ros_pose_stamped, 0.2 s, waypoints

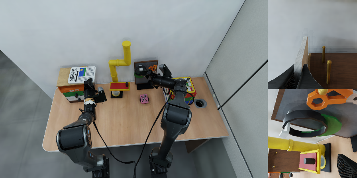R 439 -131 192, 61 69 -39, 1 -50 -87, 99. L 423 195 216, 100 7 0, 0 1 -100, 8. Camera -118 -34 916, 55 -2 -83, -7 -100 -2
right_pose: {position: {x: 0.4395, y: -0.1309, z: 0.1924}, orientation: {x: -0.817, y: 0.160, z: -0.282, w: 0.476}}
right_gripper: {position: 0.0989}
left_pose: {position: {x: 0.4233, y: 0.1949, z: 0.2158}, orientation: {x: -0.515, y: 0.483, z: -0.480, w: 0.521}}
left_gripper: {position: 0.0079}

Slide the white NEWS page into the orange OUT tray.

right_pose: {position: {x: 0.4396, y: -0.1310, z: 0.1924}, orientation: {x: -0.817, y: 0.159, z: -0.282, w: 0.476}}
right_gripper: {position: 0.0992}
left_pose: {position: {x: 0.4233, y: 0.1948, z: 0.2159}, orientation: {x: -0.520, y: 0.480, z: -0.478, w: 0.520}}
left_gripper: {position: 0.0000}
